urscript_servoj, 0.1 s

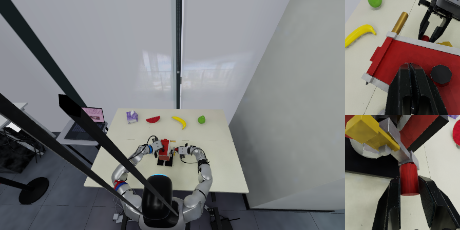R joints -66 -41 55 51 27 -28 52, 392 -77 88, 35 78 -52, 87 -6 50, 20. L joints -76 57 -42 -8 -44 48 -33, 363 26 194, 49 -69 -54, -87 -35 -34, 1. Camera -76 -66 1005, 67 3 -74, 1 -100 -3
servoj([-1.1549, -0.7225, 0.9545, 0.8907, 0.4782, -0.4826, 0.9115]) # right
rq_move(193) # right
servoj([-1.3305, 1.0011, -0.7342, -0.1424, -0.7765, 0.8337, -0.5724]) # left
rq_move(250) # left

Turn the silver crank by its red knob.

servoj([-1.1746, -0.7221, 0.9411, 0.9026, 0.4957, -0.4735, 0.9277]) # right
rq_move(255) # right
servoj([-1.2991, 1.0006, -0.7664, -0.1410, -0.7867, 0.8721, -0.5739]) # left
rq_move(248) # left
